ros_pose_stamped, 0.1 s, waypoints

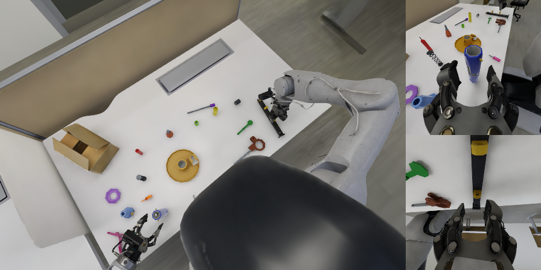R 260 -515 62, -25 9 -96, -22 -98 -3, 45. L 233 234 134, 38 -89 -26, -92 -39 -1, 60. Camera 189 17 1007, 24 -18 -95, -61 -79 0
right_pose: {position: {x: 0.2604, y: -0.5146, z: 0.0619}, orientation: {x: -0.985, y: 0.107, z: 0.131, w: 0.030}}
right_gripper: {position: 0.0453}
left_pose: {position: {x: 0.2332, y: 0.2345, z: 0.1336}, orientation: {x: 0.662, y: -0.441, z: 0.507, w: 0.333}}
left_gripper: {position: 0.0605}

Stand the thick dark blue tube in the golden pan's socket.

right_pose: {position: {x: 0.2584, y: -0.5167, z: 0.0558}, orientation: {x: -0.984, y: 0.108, z: 0.139, w: 0.025}}
right_gripper: {position: 0.0443}
left_pose: {position: {x: 0.2332, y: 0.2347, z: 0.1334}, orientation: {x: 0.662, y: -0.441, z: 0.505, w: 0.335}}
left_gripper: {position: 0.0599}
